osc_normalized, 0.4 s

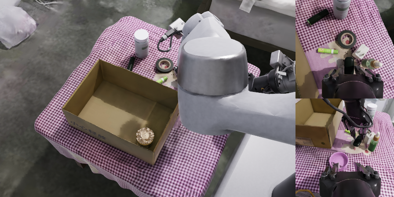R 356 -82 63, 68 19 -71, 27 -96 0, 42. L 494 -101 36, 17 -19 -97, -29 -95 13, 29. Camera 284 457 869, 27 -43 -86, -85 -53 0

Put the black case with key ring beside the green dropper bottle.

[-0.042, 0.047, -0.016, -0.032, 0.076, -0.014, 0.00, 0.006, 0.000, -0.041, 0.004, -0.004, -0.005, 0.63]
